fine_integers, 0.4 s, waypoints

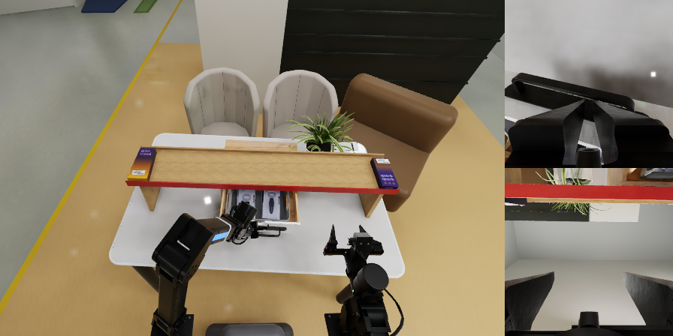R 245 -272 351, 100 -3 -3, 3 100 -2, 84. L 328 21 161, 35 -32 -88, 7 95 -32, 9. Camera -116 57 1095, 63 -4 -77, -2 -100 3
24483,-27154,35149,102,16010,-337,8380,32784,2124,16150,144,27410,-4622,930

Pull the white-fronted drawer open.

24485,-27154,35144,102,16012,-338,8380,28684,2683,14920,103,27826,-4509,817
